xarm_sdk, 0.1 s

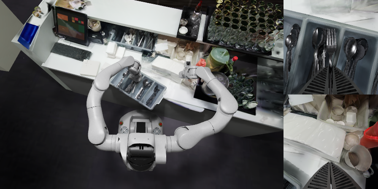R 608 -349 213, 42 0 -91, -1 -100 -1, 0. L 566 50 134, 10 -3 -99, -33 -94 0, 6. Camera -49 8 1393, 37 -1 -93, 2 -100 1
right.set_servo_cartesian([608.3, -348.8, 212.8, -179.7, -25.1, -0.7])
right.set_gripper_position(0)
left.set_servo_cartesian([566.3, 49.9, 134.4, -179.7, -5.8, -19.2])
left.set_gripper_position(46)

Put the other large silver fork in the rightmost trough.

right.set_servo_cartesian([608.4, -348.6, 213.1, -179.7, -25.1, -0.7])
left.set_servo_cartesian([552.0, 25.3, 135.5, -180.3, -7.1, -21.2])
left.set_gripper_position(0)
